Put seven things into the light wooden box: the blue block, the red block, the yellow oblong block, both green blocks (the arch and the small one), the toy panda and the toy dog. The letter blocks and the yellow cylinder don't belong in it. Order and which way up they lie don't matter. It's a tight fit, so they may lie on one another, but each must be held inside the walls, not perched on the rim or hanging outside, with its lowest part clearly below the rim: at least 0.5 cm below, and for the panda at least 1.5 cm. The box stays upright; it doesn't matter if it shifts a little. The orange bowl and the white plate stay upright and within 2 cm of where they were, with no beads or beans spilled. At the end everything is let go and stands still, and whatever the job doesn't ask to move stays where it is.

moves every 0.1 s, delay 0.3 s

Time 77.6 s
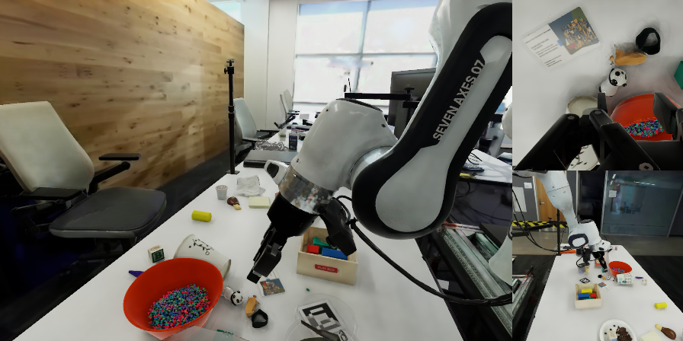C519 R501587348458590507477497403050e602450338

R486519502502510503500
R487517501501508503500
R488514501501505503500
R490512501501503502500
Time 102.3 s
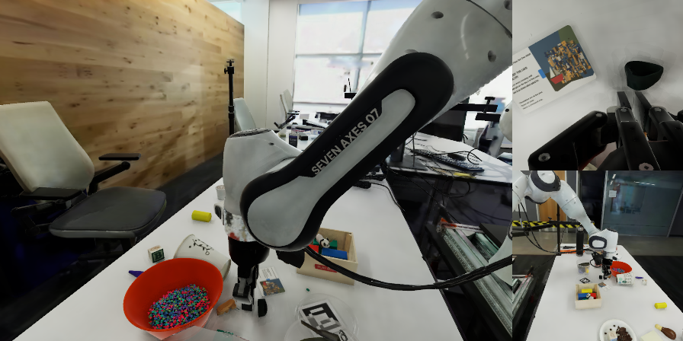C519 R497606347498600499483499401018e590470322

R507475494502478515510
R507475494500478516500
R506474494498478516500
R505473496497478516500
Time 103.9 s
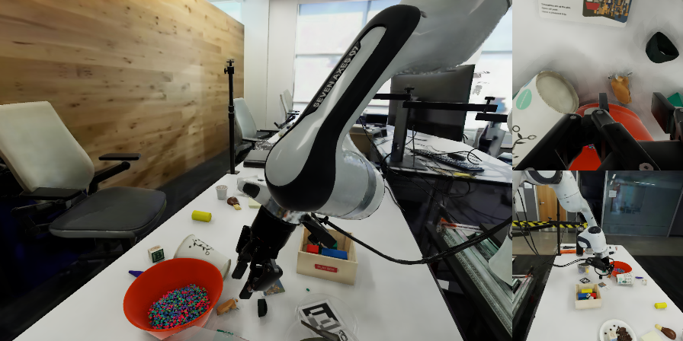C519 R494594346458590491537508407047e593456345

hold
R499503499
R499503499
R498503499
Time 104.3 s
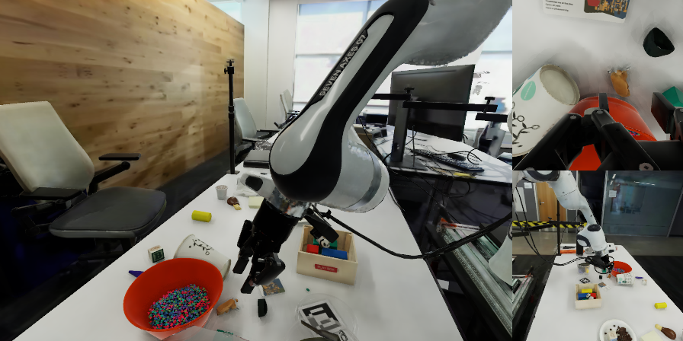C519 R495592347458590491537508407047e594455345

R498503499
R498502500
R498502500
R498502500
R498502500
R498502499
R498502499
R498502499
R497501499
R497500499
R498500499
hold
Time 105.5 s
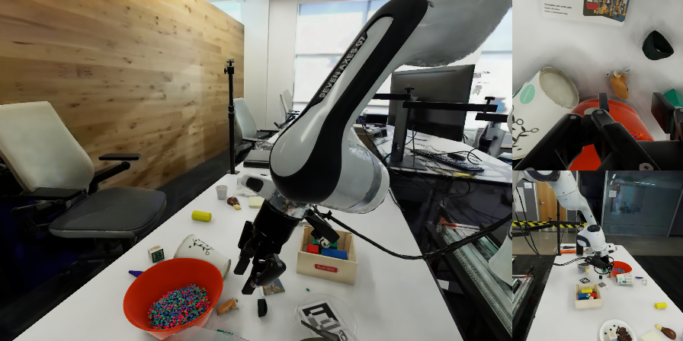C519 R495593347458590491537508407047e594455345

hold
hold
hold
R498506500499501501500
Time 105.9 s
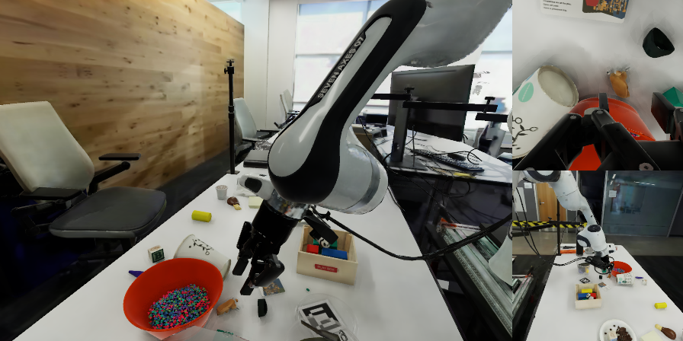C519 R494593346458590490537507407047e593456346

R495513499498501502500
R491518499497501503500
R488521502498502503500
R486521504500502503500
R487520503501502502500
R488517501502502502500
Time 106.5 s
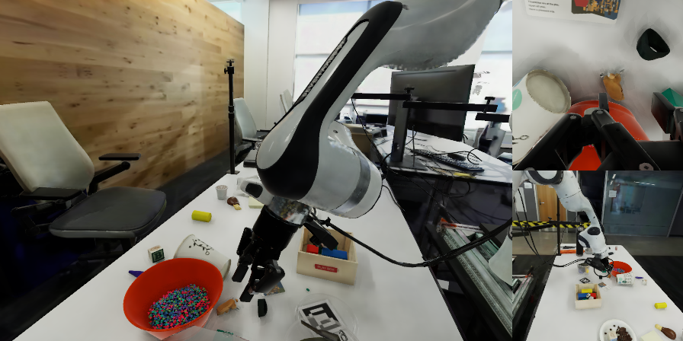C519 R494597345456589485537503407047e591458348

R490515500503502501500
R491512501504501501500
R493510502504501500500
R495508502504501500500
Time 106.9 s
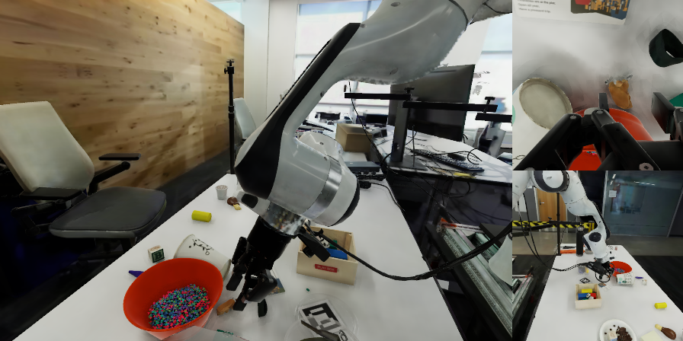C519 R490602344454587484536501407047e586463350

R497506503504502500500
R499504503504502500500
R500502503504501500500
R501500503504501499500
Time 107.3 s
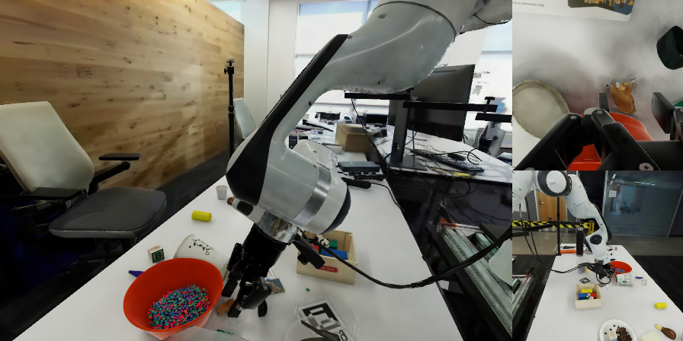C519 R488605344454587484536502407047e584466350

R502500504504501499500
R502500504504501499460
R502500502503501499460
R501500501502501499460
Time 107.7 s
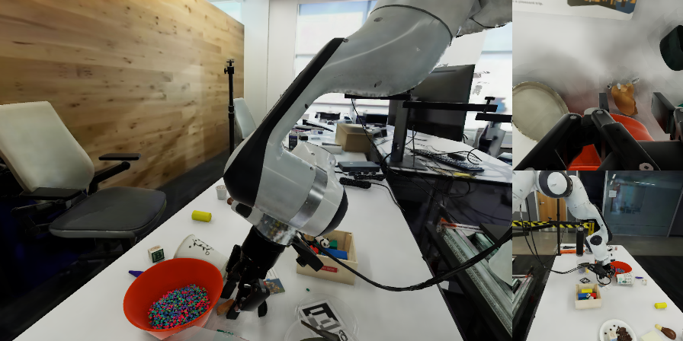C519 R488605344454587485536503407047e583467350

R500500500501501500465
R501501500500501500475
R501501500500501500480
R501501500500501500480
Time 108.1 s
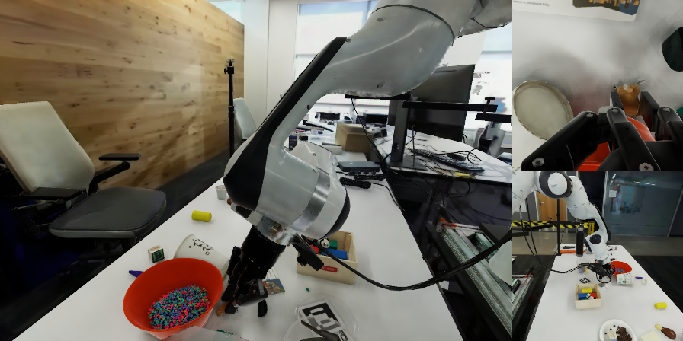C519 R488605345454588487535505407020e583467350

R501501500500501500480
hold
hold
hold
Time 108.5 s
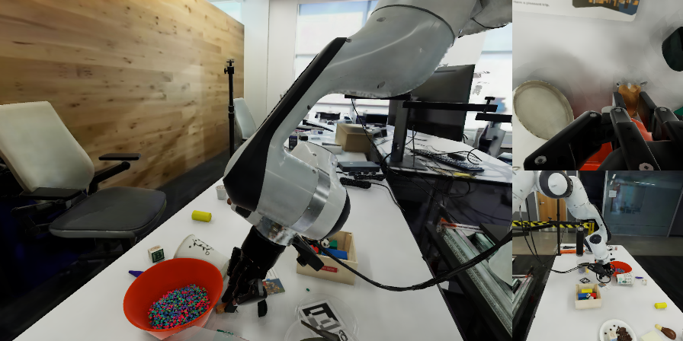C519 R488605345454588487535505406020e583467350

hold
R503497501
R506493502
R510487503500498500490
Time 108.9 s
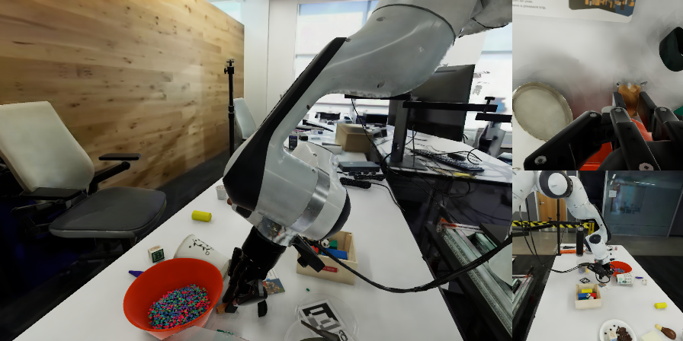C519 R488605345454588488534505406020e583467350

R514482504500497500490
R522470507499492500490
R529459510499486500490
R542446515497479499490
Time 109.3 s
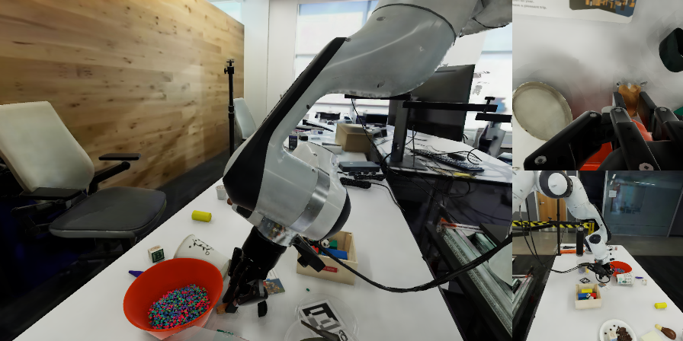C519 R489605345454588488535505406020e584465350

R554438518495475498490
R550450513494482498490
R556460513494484497490
R558472510495483497490
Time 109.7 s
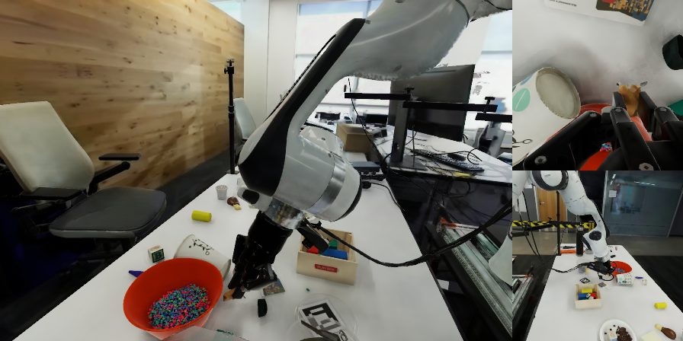C519 R493595349456588483550508414020e591458353

R561478512496481496490
R550483509497484497490
R551485511497484497490
R553486511497482498490
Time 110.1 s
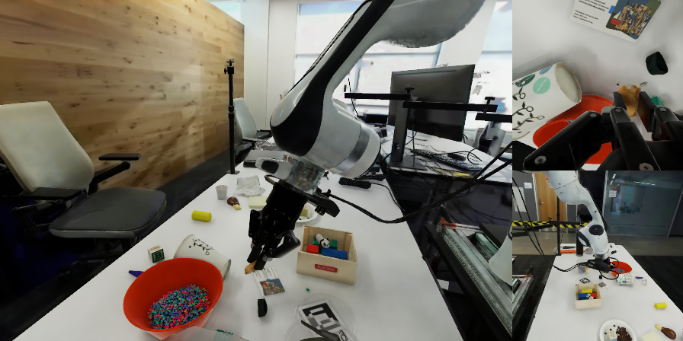C519 R504587355460588474562506422020e602447357

R558487514497480498490
R548488511497485498490
R550488512496485498490
R552490511496483498490
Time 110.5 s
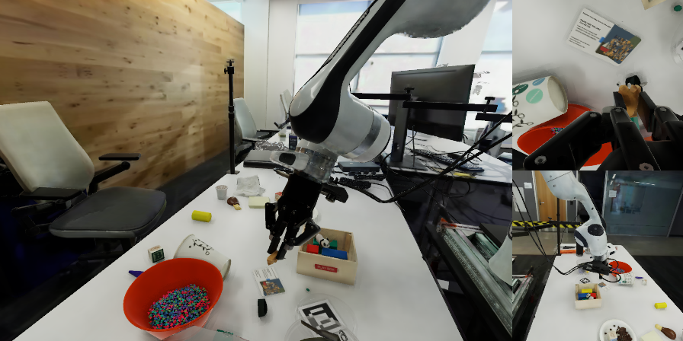C519 R515585360465588469573505432020e609443359

R557491513497480497490
R548491509497485498490
R549492509497485498490
R549493508497484498490
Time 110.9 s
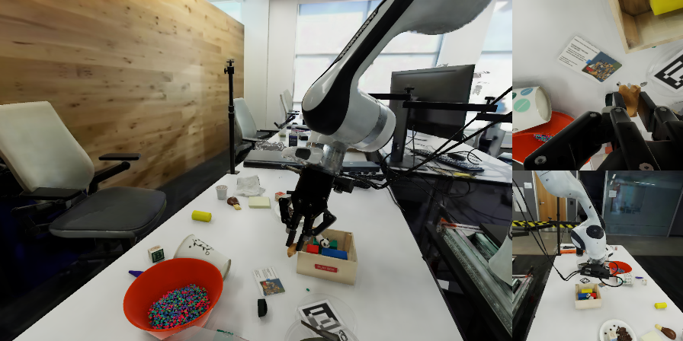C519 R525584366471589463583503444020e614440362

R549494508497484497490
R546494508497486497490
R539493504497489498490
R535495501497490498490
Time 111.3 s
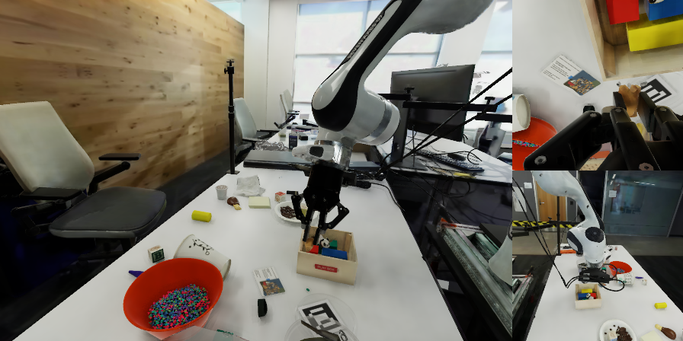C519 R535585371477589460589503455020e618439364

R532497499497491498490
R530498498497492498490
R528498498497493498490
R526498498497493498490
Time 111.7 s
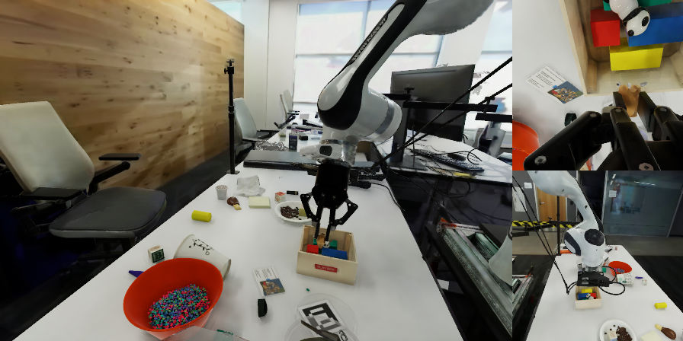C519 R541585374481589458593502463020e620438365

R526498498497493497490
R525498499496493497490
R524498498496494497490
R522498498497496498490
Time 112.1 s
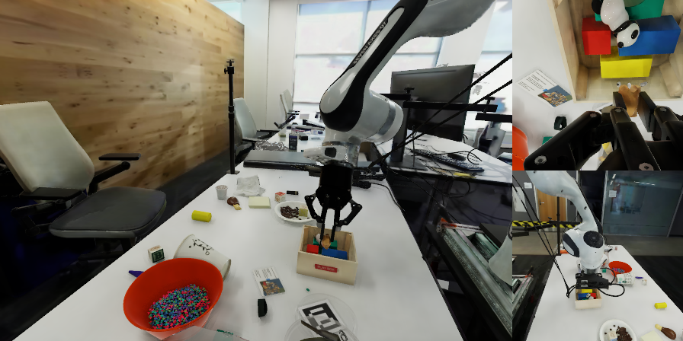C519 R544586375483589457595502468020e620438366

R520498496497497498490
R518497495497497497490
R517497495497497497490
R516496495497497497490
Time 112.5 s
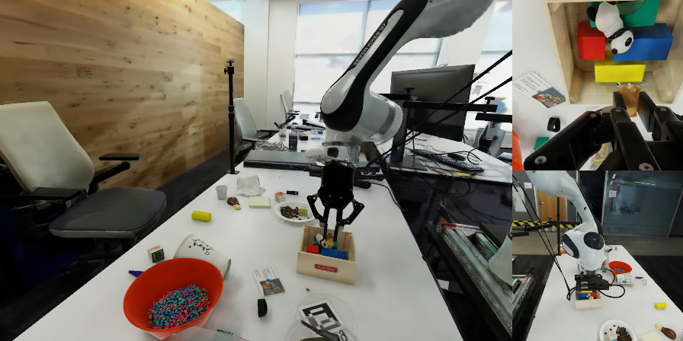C519 R546587376485589457595502470020e620438366

R516496495497498497490
R514496496497499498490
R510495497
R506495497
